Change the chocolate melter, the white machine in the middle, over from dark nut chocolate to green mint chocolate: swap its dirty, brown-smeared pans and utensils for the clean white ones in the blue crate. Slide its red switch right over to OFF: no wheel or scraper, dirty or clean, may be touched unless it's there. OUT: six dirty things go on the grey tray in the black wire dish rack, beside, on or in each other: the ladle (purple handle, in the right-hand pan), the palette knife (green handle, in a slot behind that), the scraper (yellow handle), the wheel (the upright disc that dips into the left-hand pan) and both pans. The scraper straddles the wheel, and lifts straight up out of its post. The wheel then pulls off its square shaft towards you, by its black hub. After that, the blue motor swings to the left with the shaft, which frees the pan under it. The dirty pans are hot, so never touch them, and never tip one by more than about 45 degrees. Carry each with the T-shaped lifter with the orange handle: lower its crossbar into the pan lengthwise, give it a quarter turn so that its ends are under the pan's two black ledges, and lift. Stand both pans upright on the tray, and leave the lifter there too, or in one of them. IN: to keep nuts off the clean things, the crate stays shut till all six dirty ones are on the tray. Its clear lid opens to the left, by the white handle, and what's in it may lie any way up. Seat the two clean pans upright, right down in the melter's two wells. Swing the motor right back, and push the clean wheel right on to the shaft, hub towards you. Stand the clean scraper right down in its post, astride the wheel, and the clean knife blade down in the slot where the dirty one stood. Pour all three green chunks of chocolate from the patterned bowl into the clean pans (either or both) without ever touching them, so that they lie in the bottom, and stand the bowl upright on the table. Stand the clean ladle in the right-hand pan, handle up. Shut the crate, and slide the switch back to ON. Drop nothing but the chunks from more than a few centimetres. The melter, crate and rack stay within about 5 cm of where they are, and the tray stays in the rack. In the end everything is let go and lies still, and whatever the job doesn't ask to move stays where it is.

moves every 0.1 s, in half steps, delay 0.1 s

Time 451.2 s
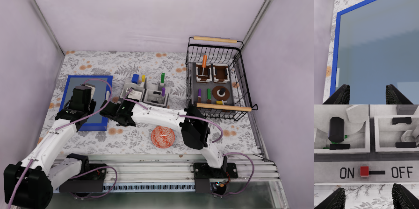C560 R484696362513571569598501480043 L421692367468565569589546498035

R496510501
R496510501
R496510501
R496510501
R496510501
R496506501
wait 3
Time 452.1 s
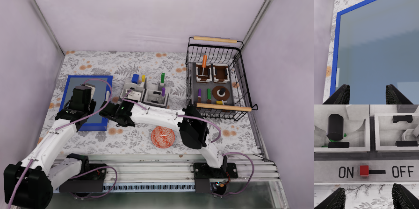C560 R484698362514571569598500480043 L421692367468565569589546498035

hold
hold
hold
hold
hold
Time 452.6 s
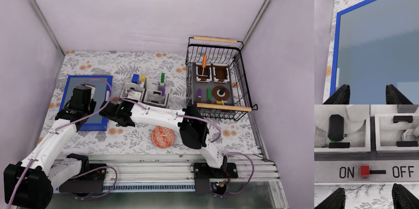C560 R484697362514571569598501480043 L421692367468565569589546498035

hold
hold
hold
hold
hold
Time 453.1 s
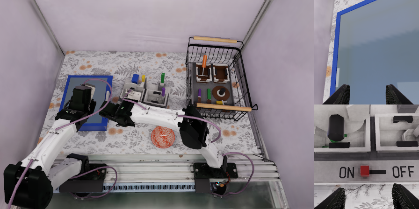C560 R484697362514571569598501480043 L421692367468565569589546498035

hold
hold
hold
hold
hold
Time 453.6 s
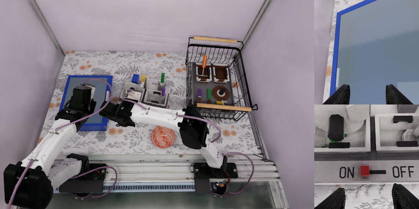C560 R484697362514571569598501480043 L421692367468565569589546498035

done
